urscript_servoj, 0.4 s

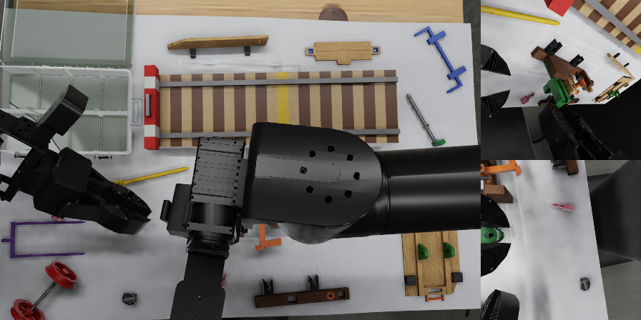R joints -78 -33 98 -124 6 10 81, 235 -2 91, -24 5 -97, 17 99 1, 18. L joints -40 57 -62 -106 60 52 -59, 251 89 58, -45 -79 -42, -62 -7 78, 17. Camera 295 -1 699, 7 -10 -99, -1 -100 9
servoj([-1.3613, -0.5709, 1.7031, -2.1574, 0.1105, 0.1735, 1.4177]) # right
rq_move(207) # right
servoj([-0.7031, 0.9971, -1.0794, -1.8568, 1.0441, 0.9120, -1.0297]) # left
rq_move(209) # left

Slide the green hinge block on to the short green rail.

servoj([-1.3553, -0.5681, 1.7101, -2.1508, 0.1178, 0.1715, 1.4122]) # right
rq_move(255) # right
